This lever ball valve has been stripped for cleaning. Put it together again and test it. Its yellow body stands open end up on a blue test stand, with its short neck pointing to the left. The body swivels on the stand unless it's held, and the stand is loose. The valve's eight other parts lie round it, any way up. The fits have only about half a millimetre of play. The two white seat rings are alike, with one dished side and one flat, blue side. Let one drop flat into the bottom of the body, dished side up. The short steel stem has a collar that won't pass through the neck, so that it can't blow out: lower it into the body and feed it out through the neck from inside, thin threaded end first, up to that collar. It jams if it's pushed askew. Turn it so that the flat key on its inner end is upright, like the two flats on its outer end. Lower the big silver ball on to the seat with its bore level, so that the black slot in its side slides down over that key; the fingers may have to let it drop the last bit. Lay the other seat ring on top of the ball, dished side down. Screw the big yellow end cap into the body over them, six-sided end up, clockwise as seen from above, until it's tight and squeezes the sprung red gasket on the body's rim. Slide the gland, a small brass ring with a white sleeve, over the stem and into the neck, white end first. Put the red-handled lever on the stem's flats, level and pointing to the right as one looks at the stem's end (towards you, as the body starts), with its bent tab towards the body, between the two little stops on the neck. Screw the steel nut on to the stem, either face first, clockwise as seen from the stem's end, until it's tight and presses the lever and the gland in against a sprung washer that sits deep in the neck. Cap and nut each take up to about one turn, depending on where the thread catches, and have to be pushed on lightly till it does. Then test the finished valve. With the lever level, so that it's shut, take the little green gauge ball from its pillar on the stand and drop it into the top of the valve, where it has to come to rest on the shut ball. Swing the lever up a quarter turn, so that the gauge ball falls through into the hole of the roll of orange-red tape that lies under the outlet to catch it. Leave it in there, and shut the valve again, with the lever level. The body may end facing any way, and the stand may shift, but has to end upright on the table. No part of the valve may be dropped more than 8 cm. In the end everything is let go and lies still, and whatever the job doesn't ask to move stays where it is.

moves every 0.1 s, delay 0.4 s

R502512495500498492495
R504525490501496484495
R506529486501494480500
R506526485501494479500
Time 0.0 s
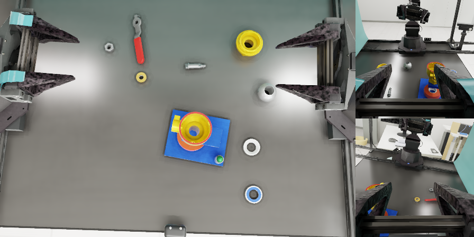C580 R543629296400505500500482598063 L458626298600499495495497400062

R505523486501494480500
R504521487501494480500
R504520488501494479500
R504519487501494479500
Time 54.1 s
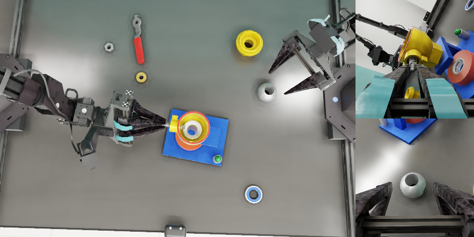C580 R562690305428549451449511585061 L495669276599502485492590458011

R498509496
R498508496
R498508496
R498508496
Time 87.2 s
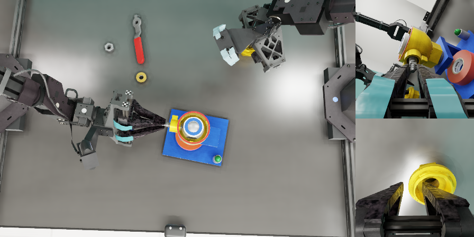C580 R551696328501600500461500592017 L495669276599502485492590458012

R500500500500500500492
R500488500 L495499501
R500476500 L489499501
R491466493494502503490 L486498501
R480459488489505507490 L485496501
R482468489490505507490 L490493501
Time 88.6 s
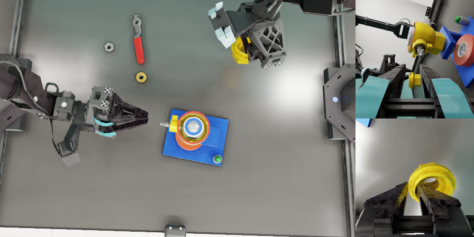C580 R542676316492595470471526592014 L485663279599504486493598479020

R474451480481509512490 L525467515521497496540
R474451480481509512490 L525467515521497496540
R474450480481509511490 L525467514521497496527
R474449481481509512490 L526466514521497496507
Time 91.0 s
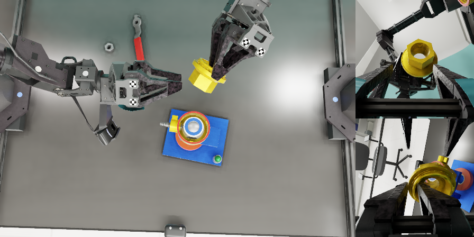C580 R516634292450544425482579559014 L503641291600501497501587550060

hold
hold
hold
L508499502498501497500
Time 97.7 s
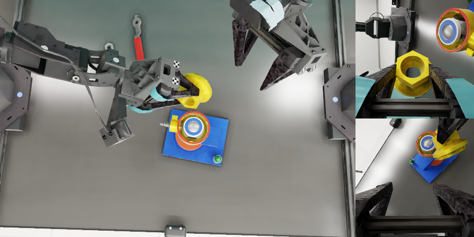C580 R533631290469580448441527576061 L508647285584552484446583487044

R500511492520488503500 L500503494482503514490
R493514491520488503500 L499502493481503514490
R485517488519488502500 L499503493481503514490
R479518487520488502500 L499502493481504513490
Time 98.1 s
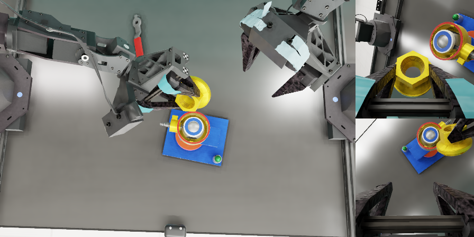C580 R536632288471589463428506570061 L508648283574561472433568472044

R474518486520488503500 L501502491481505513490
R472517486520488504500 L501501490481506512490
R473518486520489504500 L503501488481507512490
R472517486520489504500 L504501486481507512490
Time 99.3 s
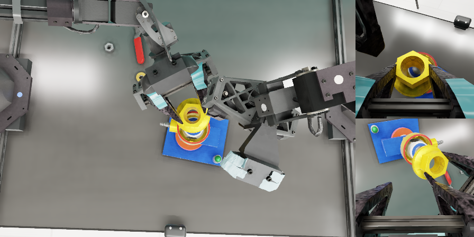C580 R521643275467594507410466526061 L509652276540558429409513460044

R489507495507497502500 L501496495493503502490
R489506495507497502500 L501496494493503502490
R489507496507497502500 L500495494493503503490
R490506497506498502500 L500495495494503502490
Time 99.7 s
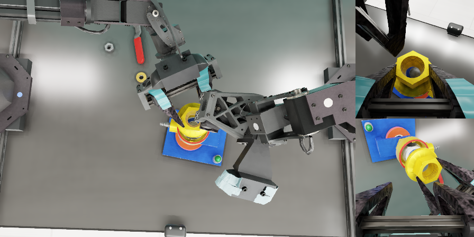C580 R518644274465593512409464520061 L510652274535556425408506461044

R492505498504499501500 L500495497496502501490
R494503499 L499495498497501500490
R495503499 L499494498
R496503500 L499494498
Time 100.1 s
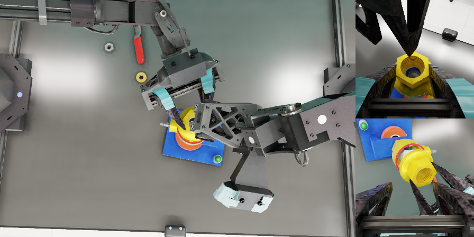C580 R516645272463591517409461513061 L510652273531552421407500463044

R496503501 L499494498
R497502500 L499496498
R497501500 L499496499
L500497500
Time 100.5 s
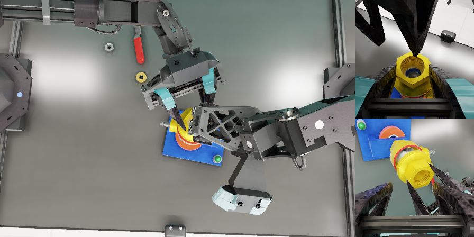C580 R515646272463591518409461512061 L511652273531551420407498463044

hold
hold
hold
hold
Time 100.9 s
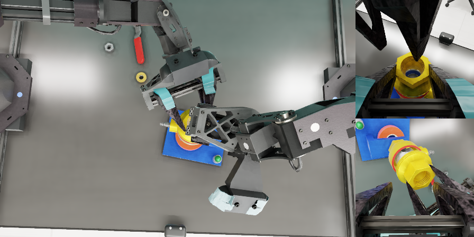C580 R515646272463591519409461512061 L510652272530550419407498464044

hold
L499502500
L499505500
L500506500
L499508500
L498510500
L498511500
L498510500
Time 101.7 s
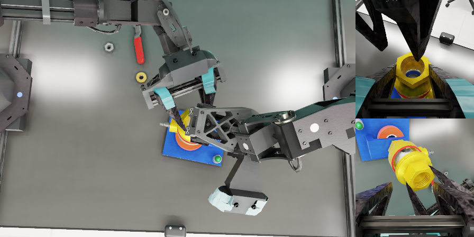C580 R514646272463591519409460512061 L511651272531550419407500464044

L498509500
L498509500
L498509500
L498507500
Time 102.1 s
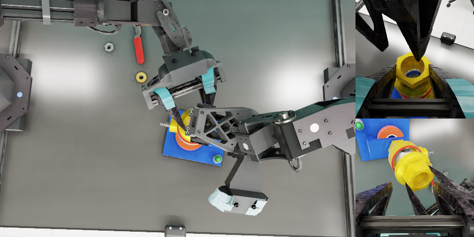C580 R514646272463591519409460512061 L511651272531550419407501464044

L499504500
hold
hold
hold
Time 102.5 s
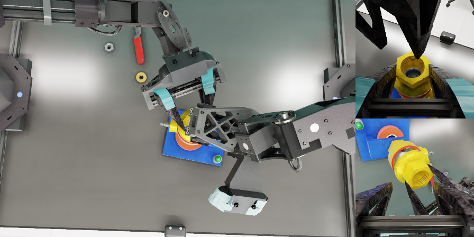C580 R514646272463591519409460512061 L510653272531550419407499464044

hold
hold
L500502500501500500490
L500505500
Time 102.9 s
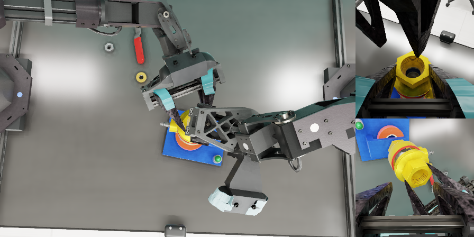C580 R514646272463591519409460512061 L510654272531550419407499464044

L500506500
L500507499
L500506499
L499506499
L499506499
L500506499
L500505499
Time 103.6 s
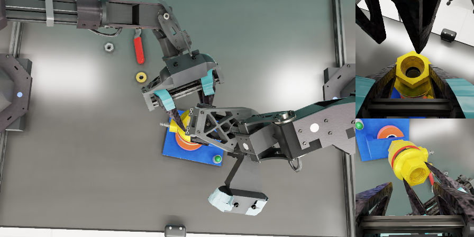C580 R514646272463591519409460512061 L511656273531551420407499463044

L500504498
L499504498
L499503499
L499504499
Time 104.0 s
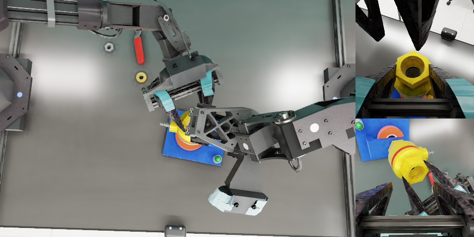C580 R514646272463591519409460512061 L510657273531550419407499464044

L499504499
L499504499
L500503499
L500503500
L500503500
L500503500
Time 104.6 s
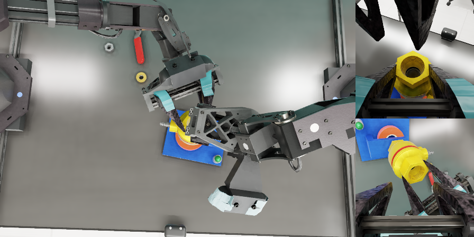C580 R514646272463591519409460512061 L510657273531550419407499464044

L500503500
L500503500
L500502500
L500502500
L500502500
L500502500
L500502500
L500502500
L500502500
L500502500
L500502500
L500502500
L500502500
L500502500
L500502500
L500502500
L500502500
L500502500
L500502500
L500502500
L500502500
L500502500
L500502500
L500502500
L500502500
L500502500500500500519
L500502500500500500519
L500499500500500499514
L500494499
L499495499
L500495499
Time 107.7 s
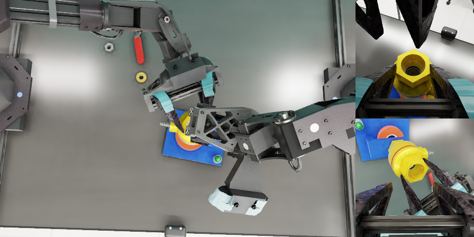C580 R514646272463591519409460512061 L511659273531551420407498463060

L500495500
L498486504
L496477509
L495470514
L496466518
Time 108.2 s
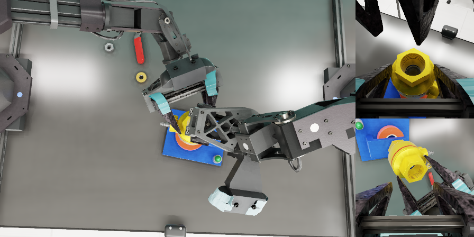C580 R514646272463591519409460512061 L511659273531551420407499463061

R498500501496506496500 L493476515505493500500
R496501503493512492500 L490485511509487503500
R494503506492516490500 L487493508512482504500
R493503509491517489500 L485499505512482504500
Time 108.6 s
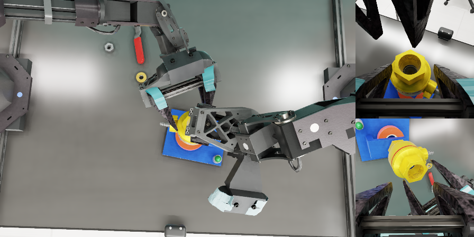C580 R514646272463591519409460512061 L508653275529550419407497464061

R493503508491517489500 L483501503512482502500
R493502507490518489500 L482501503512481501500
R493502506491517488500 L482502505511480499500
R493502507491517488500 L482502505511481497500
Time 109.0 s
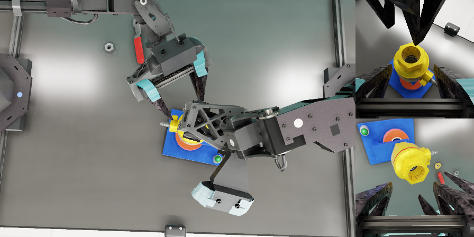C580 R513647272475596515409471528061 L505650280541561432415498447061

R493501507490517488500 L481503507510481495500
R493501508490517489500 L480503507509481493500
R496500506493511493500 L479504507507481491500
R498499504497506497500 L478504507506482489500
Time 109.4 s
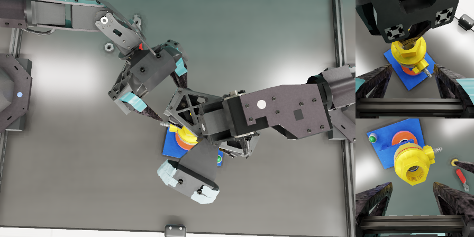C580 R511648273491599508414488549061 L498651281555569452430506429061

R500498501 L481506506504483486500
L485508504503485484500
L491512501501487482500
L495515498499488481500
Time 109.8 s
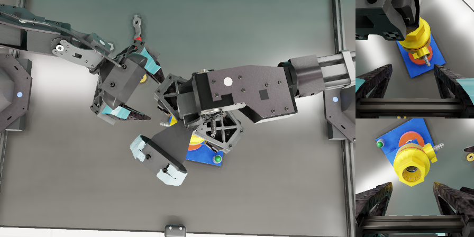C580 R509648275501600501421500562061 L491651284570566472450517415061

L498516496497491480500
R500499502 L499517494498494479500
L499521492497496480500
L498522491495497480500
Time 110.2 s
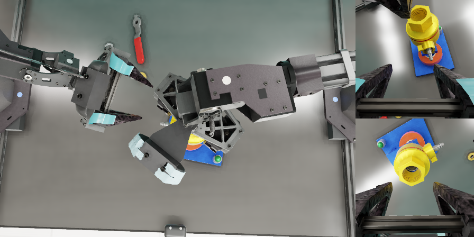C580 R509648275501600501422500562061 L486654285586550487472524407061

L499523491493499481500
L501525490491501482500
L510529487490504484500
L516532486490506487500
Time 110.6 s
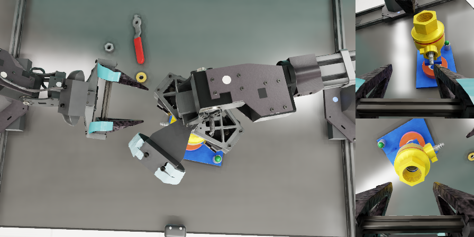C580 R509648275501600501422500562061 L485659284596526493487523403061

L517528487492506490500
L517522490493504492500
L516519493494503494500
L514517493495503495500
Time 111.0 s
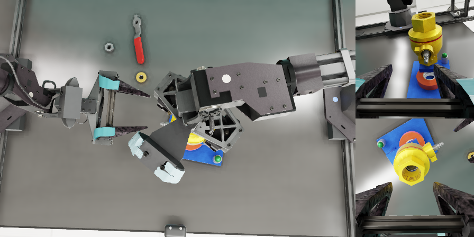C580 R509648275501600501422500562061 L488667281599505490489512401061

L512515495496503496500
L509512496497503497500
L507511497497502498500
L506509497497502498500
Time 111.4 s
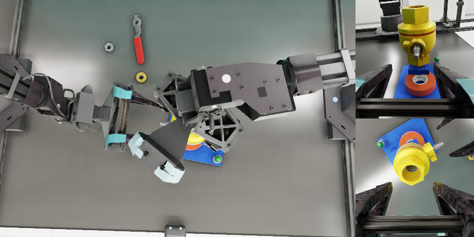C580 R509648275501600501422500562061 L493673278599497487487506401061

L506509497497502498500
L506509496498502497500
L506509497498502498500
L504507498
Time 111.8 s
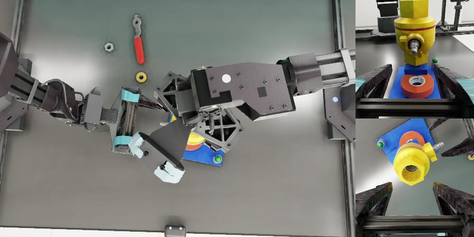C580 R509648275501600501422500562061 L496676277599493486486503401061

L502505499
L500504499
L500504499
L500504499
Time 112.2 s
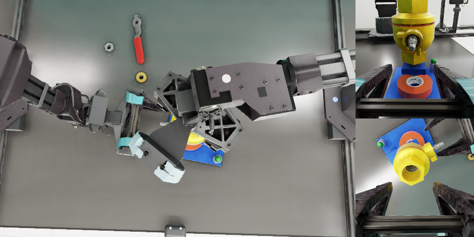C580 R509648275501600501422500562061 L498678277598491485485501401061

L500502500
hold
hold
hold
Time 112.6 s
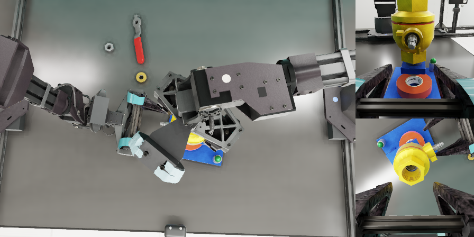C580 R509648275501600501422500562061 L498679276598491484484501401061

R501509500 L510500498
R501516500500502500500 L519499497
R502516500 L517499498
R503515500 L516499498
R503514500 L515499498
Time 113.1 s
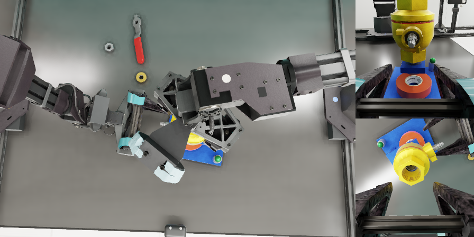C580 R509648275501600501422500562061 L499679276598490484484500401061

R503513500 L515500498
R503509500499501500500 L511500499
R503508500 L509499498
R503506499 L509499498
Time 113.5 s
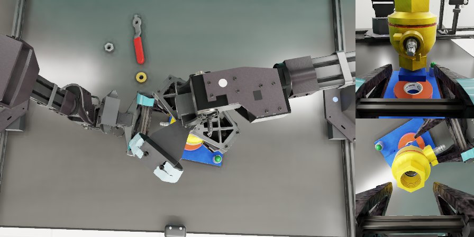C580 R509654275501600501423500563061 L504679275598490484484500401061

R502506500 L509499498
R503506500 L509499499
R503507500 L510499499
R503506500 L508498499
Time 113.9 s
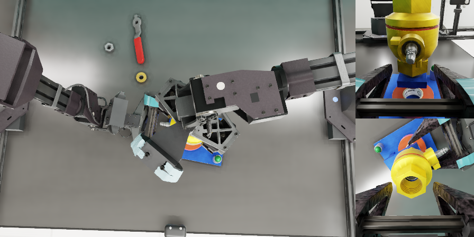C580 R509657275501600500423501564061 L508679275598491484484499401061

R502503500 L505499499
R503502500 L502499499
R503502500 L502498499
R502501500
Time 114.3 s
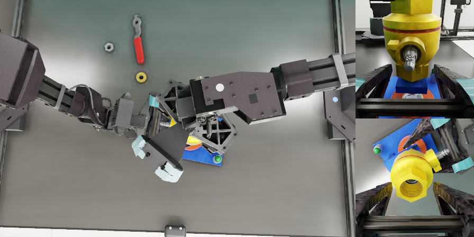C580 R509659275501600500423500564061 L511679274598491484484499401061

R502501500
hold
R502499500
R501498500
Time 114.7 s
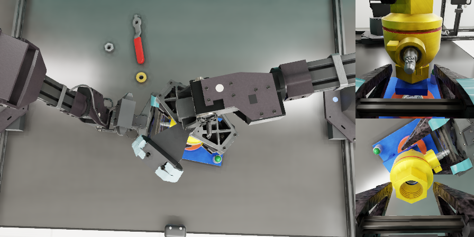C580 R509659275501600500423501564061 L511679274598491484484499401061

R501498500
hold
hold
R500500500500500500470 L500499500500501500470
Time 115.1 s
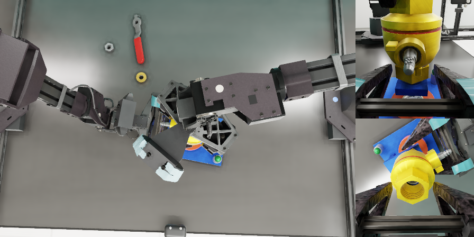C580 R510660275501600500423501564061 L511679274598491484484500401061

R500500500500500500470 L500499500500501500470
R500500500500500500481 L500499501500500500482
R500500500500500500489 L499499500500500500489
R500500500500500500489 L499499500499500500489
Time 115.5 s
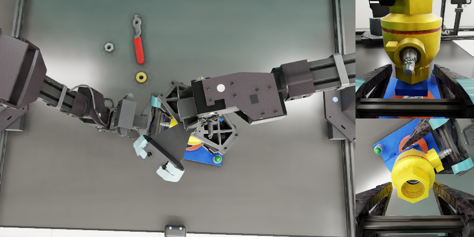C580 R510659275501600500423501564051 L511679274598491483483500401050

R500500500500500500489 L500499500500500500489
R500501500
R500502500
R500502500
R500502500
hold
R499502500
R499502500
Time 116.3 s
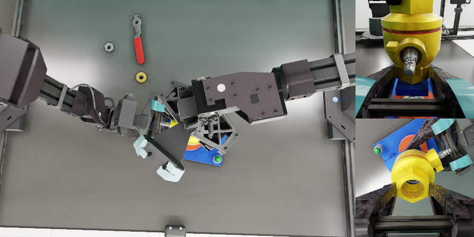C580 R510659275501600500423501564044 L511679274598491483483500401044

R499502500
R499502500
R499502500
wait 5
R499502500
R499503500
R500503500500523500490
R500503500500546499490
R501504500500559499490
R500503500500562500490
R500503500500562500490
R500503501500561500490
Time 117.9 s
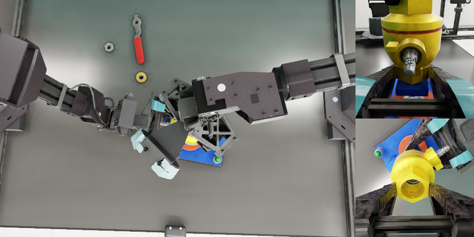C580 R510659275501600499443501582044 L511679274598491483483500401044

R500503501500561500490
R500503501500561500490
R501503501500562500490
R501503501500562500490
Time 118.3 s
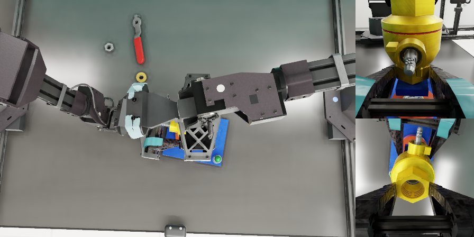C580 R510660274501600499520501598044 L511679274598491483483500401044

R501503502501539499490
R502503502501516499490
R502502502501506499490
R502502502501504499490
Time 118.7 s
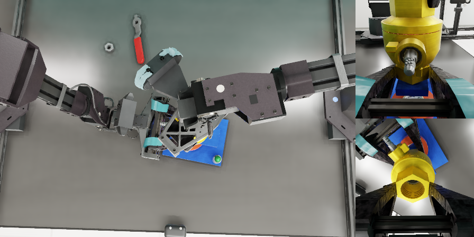C580 R510660273500600498584501554044 L511679274598491483483500401044

R502502502501504499490
R502502502501504499490
R502502502501504499490
R502502502
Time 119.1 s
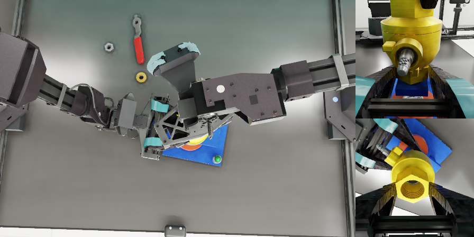C580 R510660273500600498589501545044 L511679274598491483483500401044

R501502502
R501502502
R502502502
R502502502
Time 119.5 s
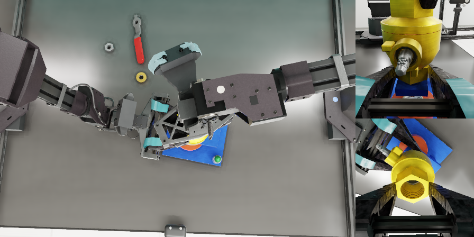C580 R510660273500600499591501542044 L511679274598491483483500401044

R501502502
R501501502
R501501502
R501501502
R501501502
R501501502
R501501502
R501501502500500500516 L500500500500500500519
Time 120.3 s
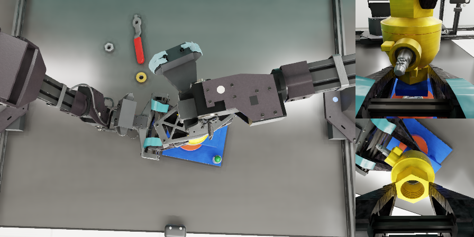C580 R510660273500600499591501542044 L511679274598491483483500401044

R501501502500500500516 L500500500500500500519
R501501501500497500512 L500500499500500500514
R499498499500497501500 L500501498
R499498498500497501500 L500501498
R499498498 L500501498
R499498498 L500501498
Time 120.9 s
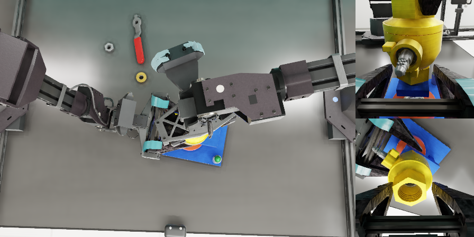C580 R511661275501600499592500539059 L511679274598491484484500401061

R499489498 L487502500
R500480498 L475503502
R499471498 L465505504
R499468498 L462506504
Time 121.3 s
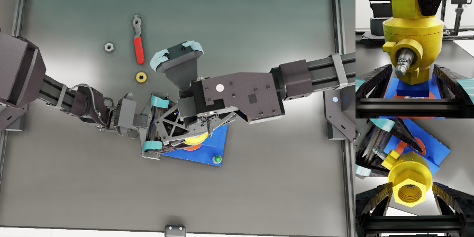C580 R510661275501600499591500541059 L511679274598491484484500401061

R500475498500491501500 L472507507505500507500
R502484497500483501500 L481507510510499513500
R503490496501479501500 L487508513513498517500
R503491495501478501500 L488510517514498519500
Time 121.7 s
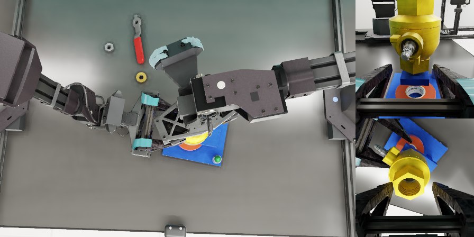C580 R511655275502600499591499541059 L503679276598490484484501401061

R504491494501478501500 L488511518515499519500
R505491495500478501500 L488512519515499520500
R505491496500478501500 L487513519515499520500
R506491496501477501500 L487513518515500520500
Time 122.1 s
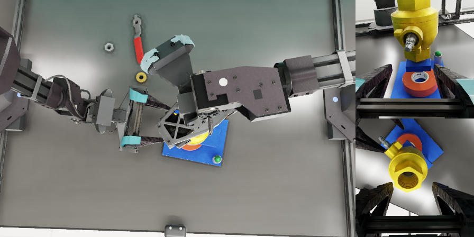C580 R511654275503600501579497561059 L498680279599507485484512402061

R507492496501477500475 L486514518514501520492
R508491495501477500475 L487513519514502520492
R507492495501478500484 L487513519514503520495
R508492495501478500500 L488512519513503520500
